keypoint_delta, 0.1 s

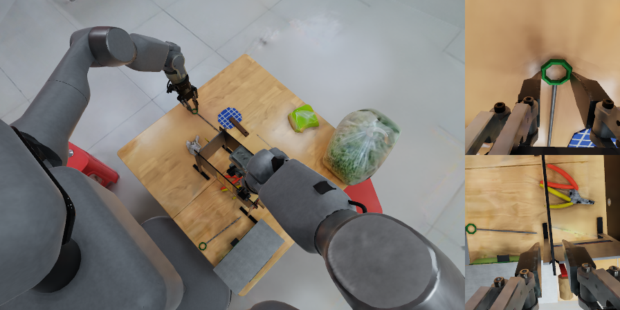R 39 855 231, -13 98 12, 68 0 73, 24. L -170 1098 666, 19 97 -18, 67 0 74, 28. Camera 1111, 0 93 38, 100 0 0

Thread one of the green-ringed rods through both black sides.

R518492480496501497502501503 L500500500481500479519500521
